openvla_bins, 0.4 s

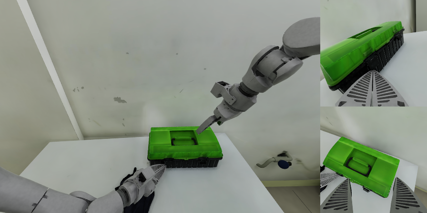R 224 95 587, -19 61 77, 89 -24 40, 118. L 17 302 643, 60 -5 80, 64 63 -44, 0. Base. Camera 626, -1 -86 -50

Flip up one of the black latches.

128 128 128 128 128 128 255 129 129 129 127 128 128 0 128 128 128
